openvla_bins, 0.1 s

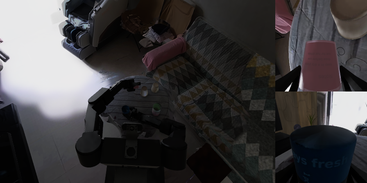R -106 172 1270, -90 -37 21, 43 -78 46, 65. L -37 -53 1361, 37 3 93, 11 99 -8, 62. Camera 1234, 0 -51 -86

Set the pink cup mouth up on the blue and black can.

128 128 128 128 128 128 160 128 129 124 137 130 141 152
